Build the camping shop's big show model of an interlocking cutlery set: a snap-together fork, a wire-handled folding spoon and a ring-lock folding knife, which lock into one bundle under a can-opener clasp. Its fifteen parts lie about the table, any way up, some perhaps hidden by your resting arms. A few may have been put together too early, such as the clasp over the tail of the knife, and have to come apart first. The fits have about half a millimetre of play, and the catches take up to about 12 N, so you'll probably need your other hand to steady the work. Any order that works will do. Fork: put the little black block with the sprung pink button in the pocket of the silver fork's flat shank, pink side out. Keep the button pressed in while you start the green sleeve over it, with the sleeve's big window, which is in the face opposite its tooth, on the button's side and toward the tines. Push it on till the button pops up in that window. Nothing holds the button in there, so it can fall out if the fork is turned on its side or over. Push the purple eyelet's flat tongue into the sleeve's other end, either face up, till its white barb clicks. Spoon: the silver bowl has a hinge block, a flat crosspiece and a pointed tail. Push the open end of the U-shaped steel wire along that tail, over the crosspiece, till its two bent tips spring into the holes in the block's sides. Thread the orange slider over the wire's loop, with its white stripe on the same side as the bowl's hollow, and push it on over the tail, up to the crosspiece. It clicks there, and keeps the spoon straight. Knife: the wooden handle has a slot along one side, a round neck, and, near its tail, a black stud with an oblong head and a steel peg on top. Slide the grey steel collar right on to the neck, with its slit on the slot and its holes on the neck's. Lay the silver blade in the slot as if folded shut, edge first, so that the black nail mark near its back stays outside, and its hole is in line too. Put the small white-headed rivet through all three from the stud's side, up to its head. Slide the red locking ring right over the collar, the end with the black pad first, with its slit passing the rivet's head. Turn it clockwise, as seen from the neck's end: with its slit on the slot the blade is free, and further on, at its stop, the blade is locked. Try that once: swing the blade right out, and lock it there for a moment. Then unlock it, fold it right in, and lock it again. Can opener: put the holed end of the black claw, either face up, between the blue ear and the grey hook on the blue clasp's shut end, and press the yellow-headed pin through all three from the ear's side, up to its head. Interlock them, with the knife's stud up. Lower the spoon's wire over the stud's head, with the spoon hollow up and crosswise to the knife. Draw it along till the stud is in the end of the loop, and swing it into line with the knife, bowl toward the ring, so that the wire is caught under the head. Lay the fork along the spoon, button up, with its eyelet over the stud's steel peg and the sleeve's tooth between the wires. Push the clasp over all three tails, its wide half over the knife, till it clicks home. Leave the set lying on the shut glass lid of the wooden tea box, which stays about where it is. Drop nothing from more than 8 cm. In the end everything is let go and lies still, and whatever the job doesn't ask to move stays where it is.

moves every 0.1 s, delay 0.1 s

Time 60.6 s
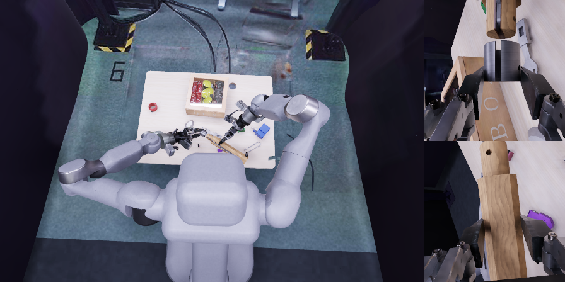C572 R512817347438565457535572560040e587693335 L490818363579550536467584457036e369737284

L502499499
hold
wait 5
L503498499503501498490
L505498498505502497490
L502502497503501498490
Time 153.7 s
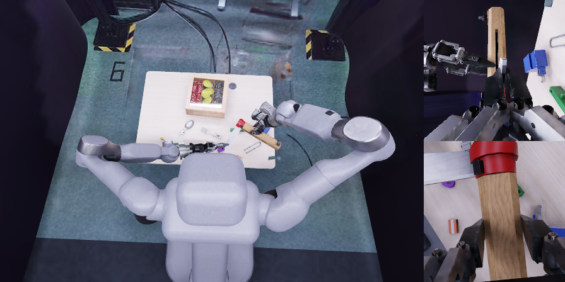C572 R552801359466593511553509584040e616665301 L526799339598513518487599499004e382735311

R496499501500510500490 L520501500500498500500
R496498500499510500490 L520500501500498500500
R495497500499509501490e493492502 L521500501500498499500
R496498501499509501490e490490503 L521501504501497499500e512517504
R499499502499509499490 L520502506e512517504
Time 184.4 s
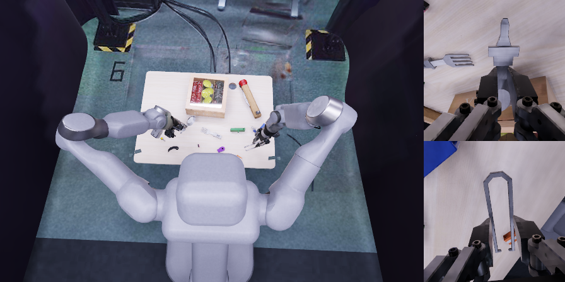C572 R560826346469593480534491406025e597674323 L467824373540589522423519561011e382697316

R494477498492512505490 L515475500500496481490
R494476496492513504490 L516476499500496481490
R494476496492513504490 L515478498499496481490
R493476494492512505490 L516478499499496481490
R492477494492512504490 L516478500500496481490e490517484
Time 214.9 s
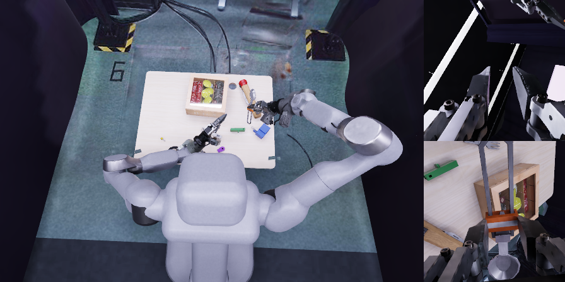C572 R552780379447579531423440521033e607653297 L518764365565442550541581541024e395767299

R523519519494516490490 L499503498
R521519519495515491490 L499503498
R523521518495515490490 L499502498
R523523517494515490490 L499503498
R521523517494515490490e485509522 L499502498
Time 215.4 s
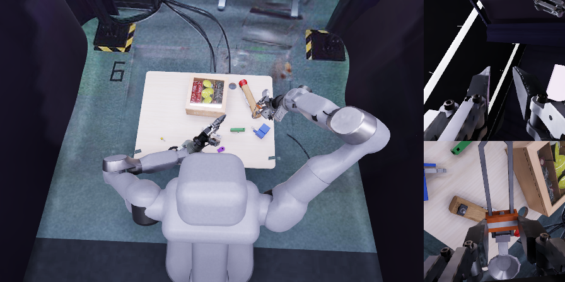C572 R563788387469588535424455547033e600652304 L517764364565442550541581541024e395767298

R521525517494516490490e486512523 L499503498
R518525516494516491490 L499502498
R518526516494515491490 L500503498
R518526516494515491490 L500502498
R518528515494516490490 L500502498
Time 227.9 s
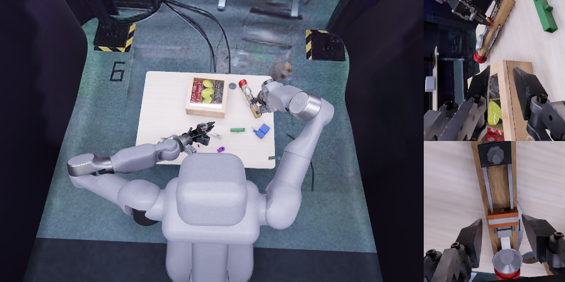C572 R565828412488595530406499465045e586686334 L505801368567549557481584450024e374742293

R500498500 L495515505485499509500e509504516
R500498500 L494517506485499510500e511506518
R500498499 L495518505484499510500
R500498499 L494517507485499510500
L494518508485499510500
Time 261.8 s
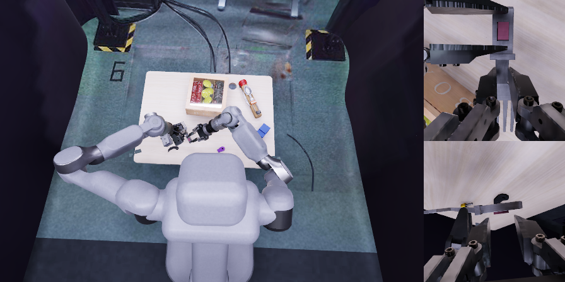C572 R469820354428567484544527414028e578785292 L468824363539590519415543470013e370727295

R503492500515508497500
R503497498518506497500 L500499500
R503497498519503497500 L500499500501501501490
R505498499518499498500
R506498500518496498500 L501499499502501501490
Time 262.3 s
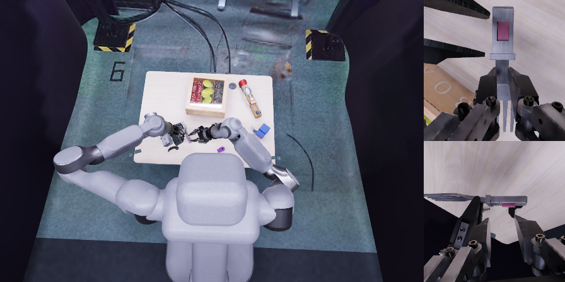C572 R471817356432572513539551423028e586785284 L468824363538590520414543471013e370727294

R508500502516491499500 L500499499
R507500501514487500500 L501499497501502500490
R507502503524476496500 L500500497
R504501502535466493500 L500501497501502501490
R502501500538462492500e521480520 L500501497
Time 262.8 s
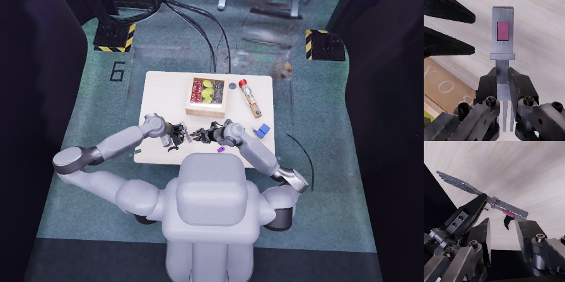C572 R473817356430569518559570460028e594781284 L467823363538590521414543474013e369727294

R502501499538462491500e521477523 L500500497501501501490
R502501499538462491500 L500500498501501501490
R502501498538462491500 L500500497501502501490
R501502498537462491500e526446545 L500500498
R504503498538461489500e520446543 L500500498501501500490
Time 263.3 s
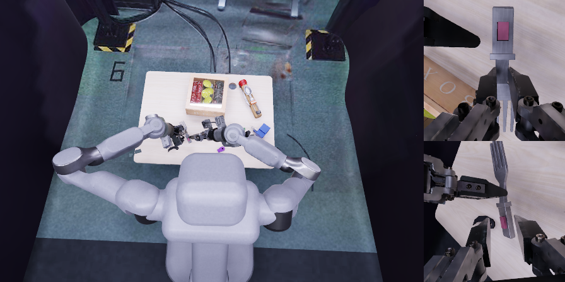C572 R472816355429568518561548563028e605765297 L467823363537590523412542477013e369726294

R504502499539461490500 L500500498501502500490
R503502498538461491500 L500501497
R504503498538462490500 L500501497501501501490
R504502499538462490500e500458527 L499500498
R503501498538462491500e498462524 L500500497501502501490
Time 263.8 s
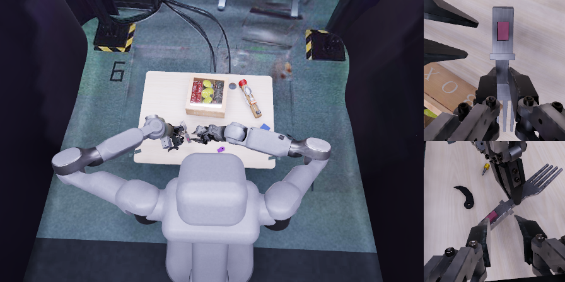C572 R473817354429568518502477597028e610744313 L467822363537590524411542480013e369726293

R503501499538462491500 L499501497
R502502497537462490500 L500500497501502501490
R502502498538462490500 L500500498
R502502498538462491500 L501500498
R502502498537462491500e494482510 L500500498501501501490
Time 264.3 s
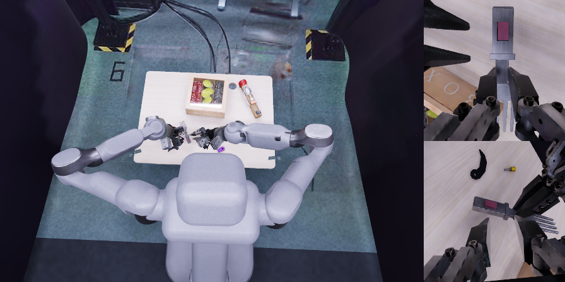C572 R474818354429569517445431547028e608730321 L467822362536590525410541483013e369726293

R502501499537462491500e494484508 L500500498501502501490
R501500500538463491500 L500500498501502500490
R504501502525472497500 L499499499501501500490
R505501502510481502500 L499500498501501501490
R510504509504485504500 L500500498
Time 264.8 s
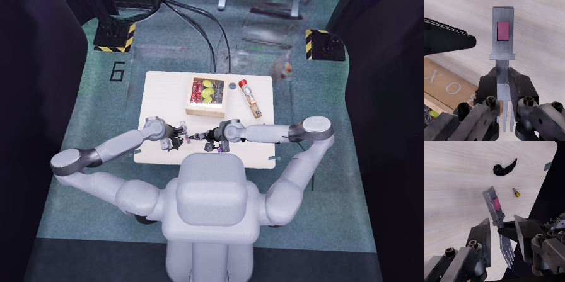C572 R474818354427567512434434465028e605722325 L467822362536590526410541486013e368726292

R508503508501483505500 L500500498501501501490
R508505508498484506500 L500500498501502501490
R505504509497485507500e488510506 L500500498501502501490
R504506507494485507500e482513509
R501505506492486508500 L500500499501501500490
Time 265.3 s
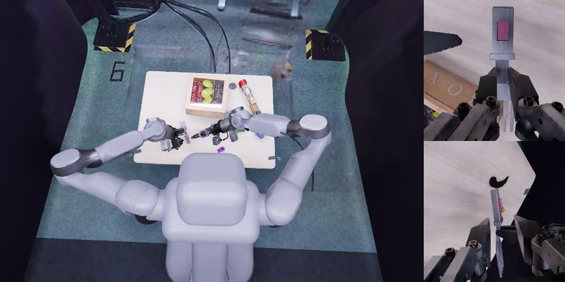C572 R476818355419557487457426448028e602723327 L467821362535590527409539489013e368725292

R499506507496492504500 L499500499
R498508505498498501500 L499500498
R496505499 L500500498500501501490
R497505498499499500500e490497506
R497504498e490495506
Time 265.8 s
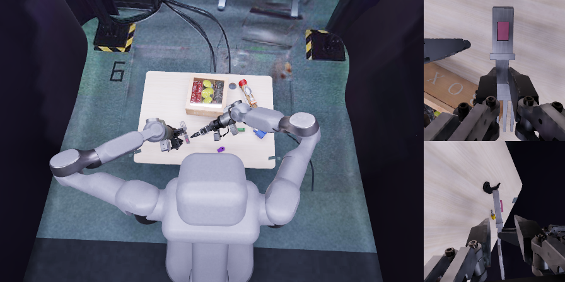C572 R475820356417550475468420449028e595727331 L466821362535590527408539490013e368725291

R498504500 L501501499
R499502501 L501501499
hold
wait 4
R496504499
R492507498
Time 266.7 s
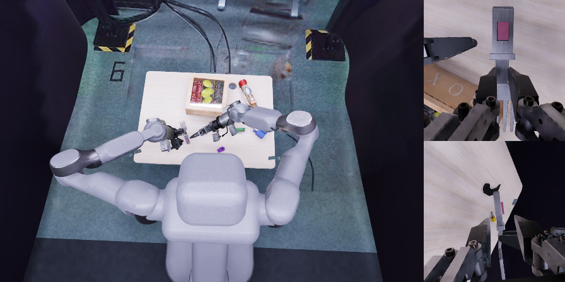C572 R473821356417550474468420449028e592726333 L467821361535590527408539491013e368725292

R493506497500499501500
R494505498
R494504498
R492504496
R494502498e494498503
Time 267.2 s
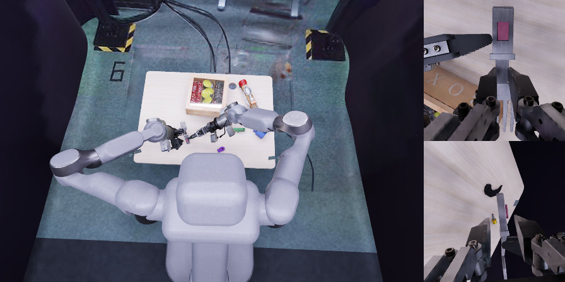C572 R470824355417550474469420448028e590728333 L467821361535590527408539491013e368725292

R495502498e493498503
R496504498
R495503498
R496503498
R497502498
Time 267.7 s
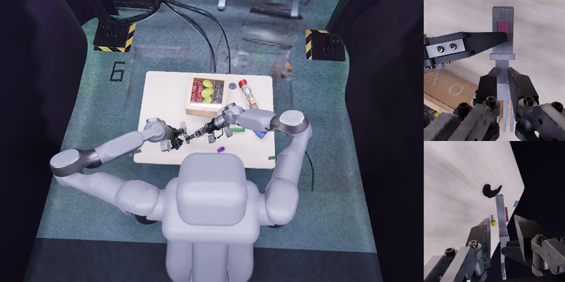C572 R468825354417549474469420448028e587728334 L467821361535590527408539491013e368725292

R499501499
hold
hold
hold
R500501499500500500471
R500500499500500500471
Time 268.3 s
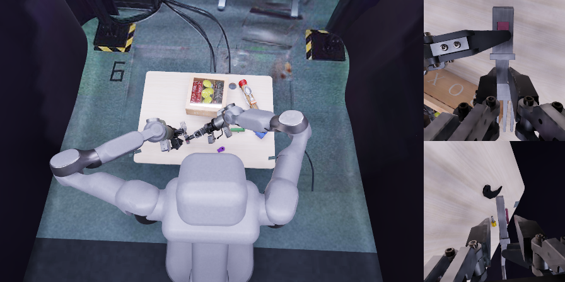C572 R467826354417550474469420448024e587728334 L467821361535590527408539491013e368725292

R500500500500500500480
R500500500500500500493
R500500500500500500493
R500500500500500500493
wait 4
L500500500501500500516
L500500500501500500516
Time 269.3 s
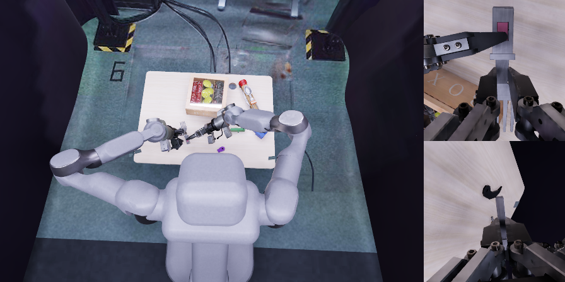C572 R467826354417549474469420448008e587728334 L467821361535590527408539491013e368725292

L500500499500500500514
L500500499500500500505
hold
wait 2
R508498501 L496490497498498499500
R515496501501499500493 L493480493496496498500
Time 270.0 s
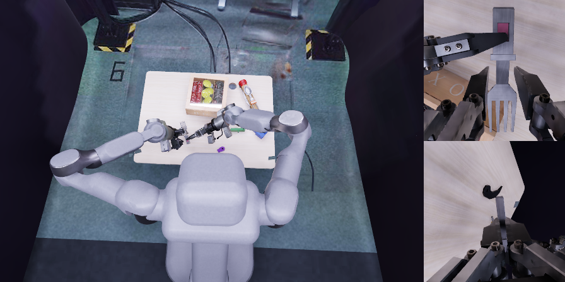C572 R467826354417549474469420448008e588728334 L467821361535590527408539490027e368725292

R524492503502499500493 L502474499494492495500
R529490503503499501493 L514474502491488494500
R534489504503499501493 L522482508490488494500
R536489503502499501493 L527489511491489493500
R523492503 L515495509495492496500
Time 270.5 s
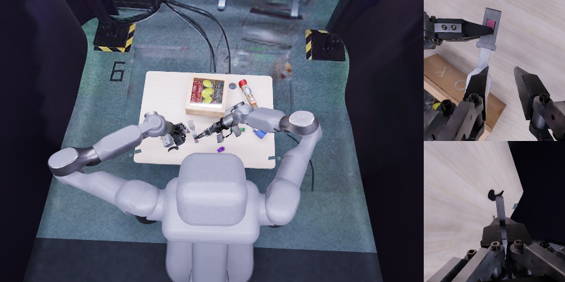C572 R482821354417550473471422444008e596723331 L473812360540590518417543466027e369724294

R523493503502499501493 L515498508494492497500
R529490501503498501493 L523499509491489495500
R524493504 L518498509494493496500e510514513
R523492504502500501493 L515500509494492496500e509515511
R528490501502498502493e519495488 L522502509491489494500
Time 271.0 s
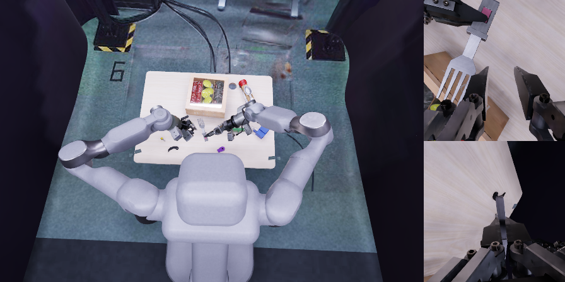C572 R493818355417550474473424441008e604719327 L481811362542590513425543450027e374729302

R524493503 L518501507494493496500
R523492505502500501493 L516501508493492496500
R528489502503499501493 L522503508490489494500
R524492504 L517502508494493496500
R524492503502500501493 L515503508494492496500
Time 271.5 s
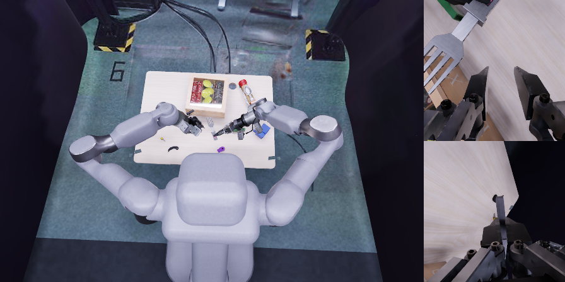C572 R506814356417550474475426438008e611716322 L491813364548587507437540433027e380734308

R529490501502498501493 L522503509491489494500
R524493504 L517503507493492496500
R523493505502500501493 L516504508493492496500e512516507
R529490503503498502493 L522505509491489495500e516520508
R525494504 L518504506493492496500
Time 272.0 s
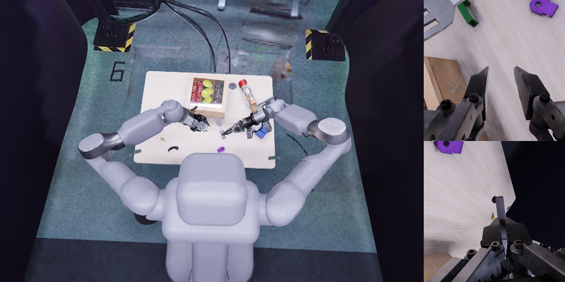C572 R517810356417549473478427435008e616713318 L500815367553585503452533419027e385740312

R524493505502500500493 L516504507493492496500
R529490502502499501493 L521505509491489494500
R524493505e511499488 L517504507494492495500
R524493505502500500493e510500488 L515506507493492496500
R528489503503499502493 L521507508490489494500
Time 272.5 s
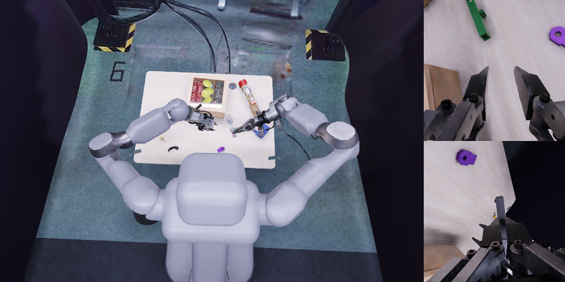C572 R530807357417549474480430432008e621710312 L509818369559581500467525409027e392747315

R524492504 L517505506493492496500
R525493504502500500493 L515507507493492496500
R528491502502498501493 L521507508491489494500
R524493505 L516508505493492496500
R520495504502500500493 L513508504494493497500
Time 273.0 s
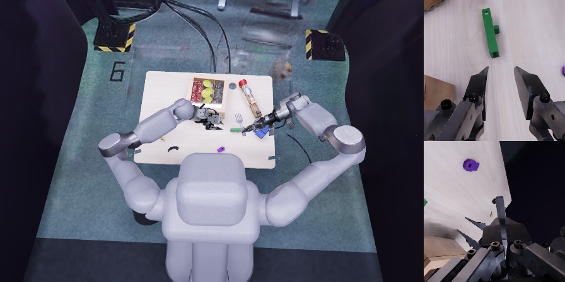C572 R544802358417549474482432429008e625709308 L519823371566575498484511402027e399754316

R519493502 L514506506494492496500
R520493503502500500493 L515507504493493496500
R515496502 L509505504495494497500e509512497
R510497501 L508505504497496498500e507510497
R508497501500499501493 L507506503498497498500
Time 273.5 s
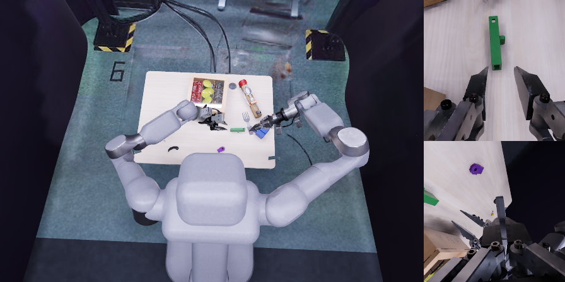C572 R551800358417549475483434427008e626708305 L524825372569572498494503400027e403759316

R507497501 L507505503499498499500
R506499501 L505503502499498499500
R505500500 L506502502499498499500
R505499500 L505503502498498499500
R505499500501500500493 L506503502
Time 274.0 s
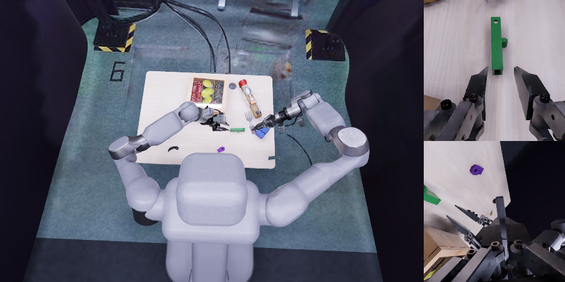C572 R554799359417549474484434427008e626708305 L527828373570571499498501400027e405762315

R505499500 L505503502499498499500
R503499500 L503501502
hold
L501498502
L501498502
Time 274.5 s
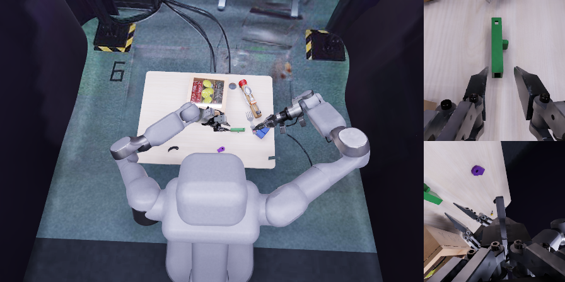C572 R555799359417549474484434426008e627708305 L528829373571571499499499400027e407763315

L501498502
L501498502
L501498502
L501498502
L501498501
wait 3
L504504501
L508508501
L510512500
L509514499
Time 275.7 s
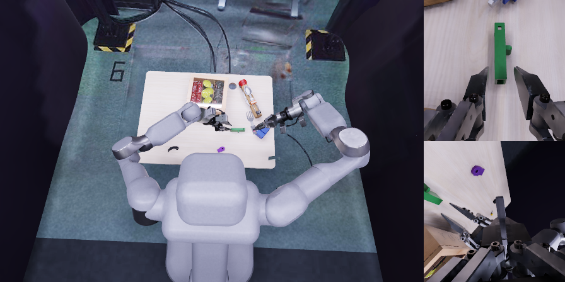C572 R555799359417549474484434426008e627708305 L531830374571570499500499400027e409764316

L510516498
L510515499
L509514498
L506511499
L504510499
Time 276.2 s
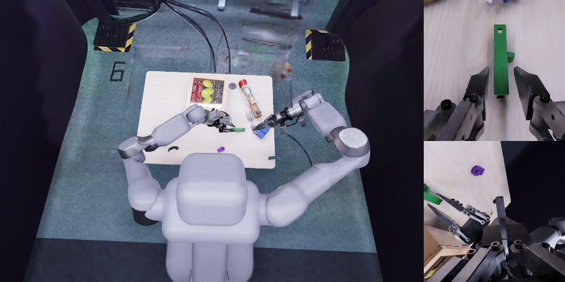C572 R555799359417549474484434426008e627708305 L536836374571570499500499400027e414766317

L504509500
L504508499
L503507499
L503507499
L503507499
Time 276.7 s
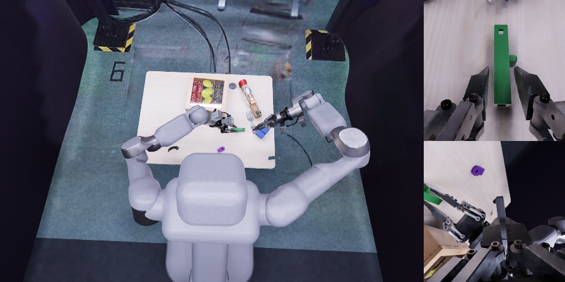C572 R555799359417549474484434426008e627708305 L539839374571570499500499400027e416767317

L502507498
L500505498
L500503498
L500502499
L500502499
L499503499
L499503499
L499502499
L499502499
L499502498
L499502498
L499502499
L499502499
L499502499
L499502499
L499502499
L499502499
hold
L499501499500501500473
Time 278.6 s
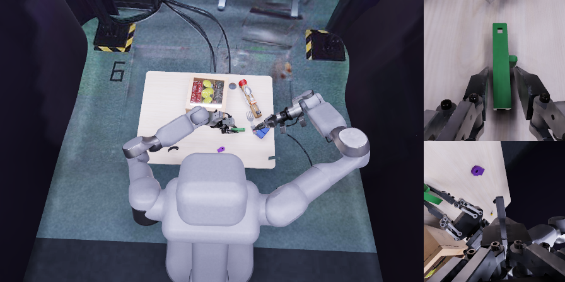C572 R555799359417549474484434426008e627708305 L540840373571570499500499400027e417768317

L500501500499501500473
L500500501500500500481
L499500501500499500486
L499500499500500500486
L500500499500500500486
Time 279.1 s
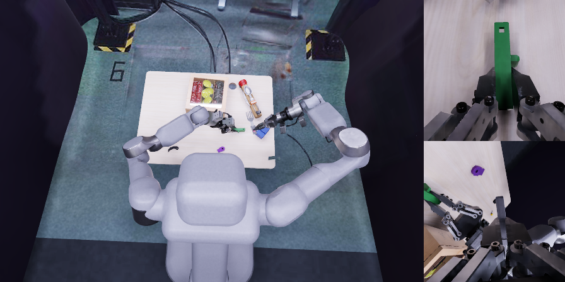C572 R555799359417549474484434426008e627708305 L540840374571570499499499400014e417767317

L500500500
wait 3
R500497500 L500488500
R499493500501499499493 L500476500
R497491500501498498493 L502469498504503493490
R494490500501498499493 L503470494509505487490
R492491500501497498493 L499480486509505486490
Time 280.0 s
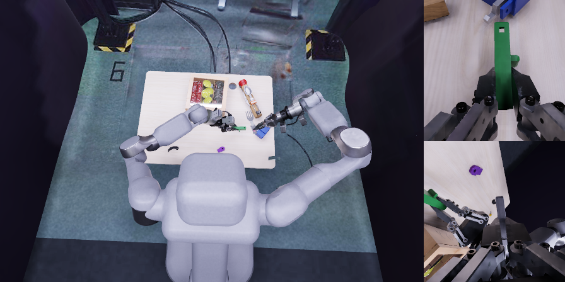C572 R554796359418550473485435425008e627706304 L540832373575566499496504400014e414767316

R490491500502497498493 L501482482509506486490
R485491501502497498493 L501484481510506486490
R483492500502497498493 L500485480510505486490
R480492500502496497493 L499492487525514493490
R479493500502496497493e492489509 L500497496542522500490
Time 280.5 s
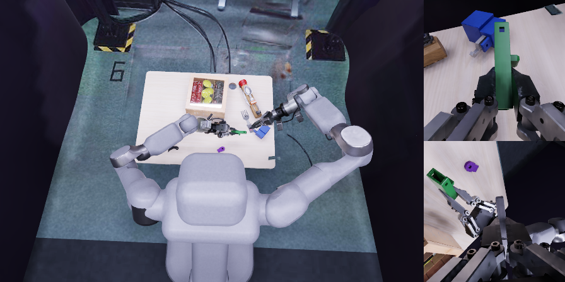C572 R549793358421554471486438423008e626703305 L540824364589546501486527405014e404769307

R478495500503495498493 L501497500548525502490e498497502
R480497498502495497493 L501498498548525503490e499500499
R480499499502496497493 L501497499547524502490
R479499499502496497493 L502496498547525501490
R479500499502496497493 L500499499547525502490
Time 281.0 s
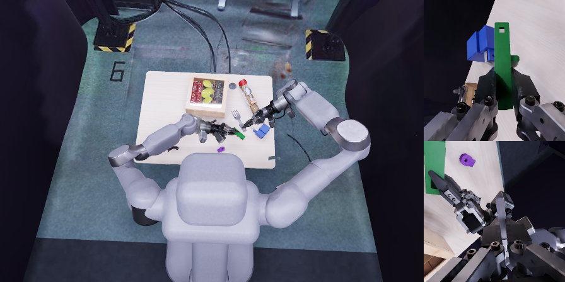C572 R539791359426559467488441420008e622699310 L540823363588547502455586474014e403767308

R478500499502496497493 L500499499548525502490
R479501499502496498493 L499499499549525502490e494481515
R479502499502496498493 L499500498551526503490e494478518
R480504500502496497493 L499495489534518497490
R480505499502496497493 L500488481515509490490
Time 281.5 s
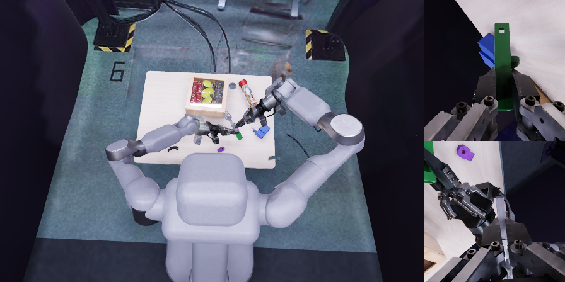C572 R528792359432564464491444418008e617697316 L540821362590543503467565568014e400761311

R480507499502496497493 L497490478509506487490
R482508499502496497493 L497490476509506486490
R484510498502496498493 L495491479509505487490
R487510499502497498493 L494491481509505488490
R492507499 L495495489505503493490
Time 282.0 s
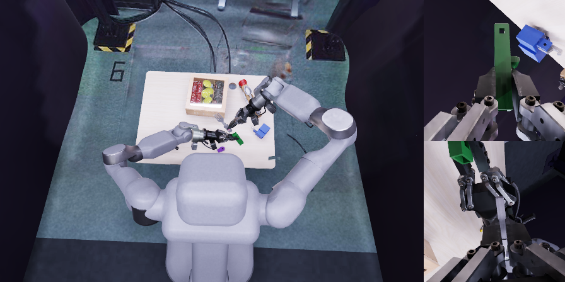C572 R521795359436567463494447415008e612697320 L539815352598521499488559580014e397762307

R495506499500498499493 L493495495504502494490
R497507500 L492490496506503492490
R496507500501499499493 L491492498505503493490
R497505500 L494494501503502495490
R498503499 L495495503502500497490
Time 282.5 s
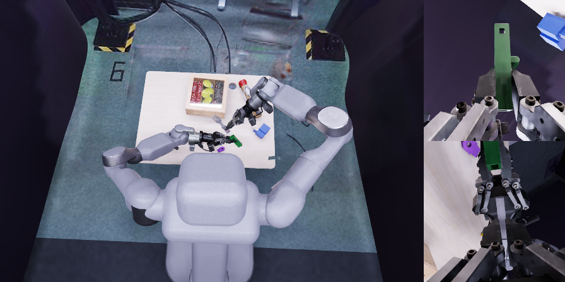C572 R519798359438569462494448415008e609698323 L535812348599509494500553585014e396763305

R499503499500499500493 L496495503
R499503500 L495495504501500499490
R499503500 L496494504
R499503500500499499493 L496494505501500499490
R499503499 L496495505
